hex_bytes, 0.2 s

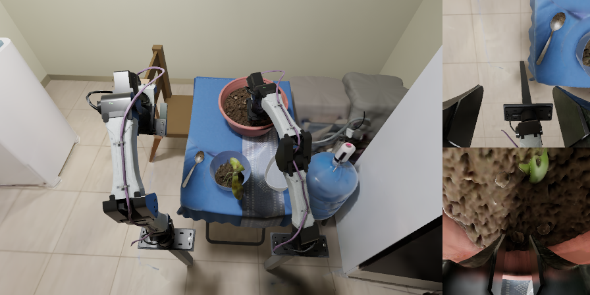R 149 878 666, 0 93 37, 100 -1 3, 28. L -238 671 466, 4 88 48, 100 -1 -7, 87. Camera 988, 0 86 52, 100 0 0

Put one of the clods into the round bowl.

7FB806806800800800AAA800800800800800800000
